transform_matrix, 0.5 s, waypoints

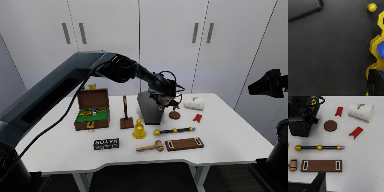R 97 -292 368, 78 9 -62, 11 -99 0, 100. L 436 -102 119, 69 -6 -72, -31 -92 -22, 13. Camera -175 34 505, 87 -5 -48, -6 -100 0
right matrix: 0.618 0.111 0.778 0.097 0.066 -0.994 0.089 -0.292 0.783 -0.004 -0.622 0.368; gripper: 0.100
left matrix: 0.649 -0.312 0.694 0.436 -0.378 -0.924 -0.061 -0.102 0.660 -0.223 -0.717 0.119; gripper: 0.013

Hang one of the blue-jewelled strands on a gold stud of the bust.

right matrix: 0.618 0.111 0.778 0.097 0.067 -0.994 0.088 -0.292 0.783 -0.002 -0.622 0.368
left matrix: 0.639 -0.308 0.705 0.443 -0.374 -0.925 -0.064 -0.102 0.672 -0.223 -0.706 0.125; gripper: 0.000
